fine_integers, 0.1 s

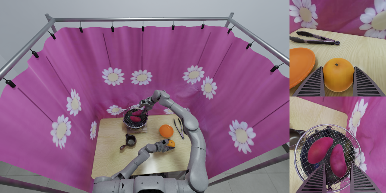R 668 44 265, 16 44 -88, 93 22 28, 62. L 426 -261 33, 36 -73 -58, -91 -42 -3, 76. Camera -65 32 1307, 66 -2 -75, -1 -100 2
66780,4365,26458,-17422,-23458,-6977,6247,42604,-26117,3304,20425,-13267,10784,7609

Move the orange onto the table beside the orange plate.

66801,4368,26451,-17427,-23465,-6974,6489,42595,-26024,3355,20408,-13272,10771,9083
